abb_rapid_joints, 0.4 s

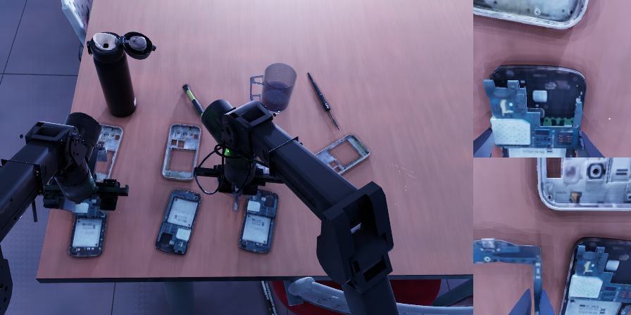R joints 28 135 118 -73 1 39, 405 -89 38, -1 -1 -100, -18 -98 1, 5. L joints -15 123 98 -63 -2 -8, 399 206 27, 0 2 -100, -10 -99 -2, 59. Camera 1 4 868, 51 -10 -86, -10 -99 6
T_ROB_R: MoveAbsJ [27.8,134.8,118.3,-72.7,0.7,38.8], vmax, fine, tool0;
T_ROB_R: g_MoveTo 5.0;
T_ROB_L: MoveAbsJ [-14.8,122.7,97.7,-63.4,-2.3,-8.1], vmax, fine, tool0;
T_ROB_L: g_MoveTo 58.7;

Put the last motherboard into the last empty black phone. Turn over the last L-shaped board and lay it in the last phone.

T_ROB_R: g_MoveTo 0.0;
T_ROB_L: MoveAbsJ [-14.7,123.4,97.1,-62.4,-2.2,-8.0], vmax, fine, tool0;
T_ROB_L: g_MoveTo 53.3;
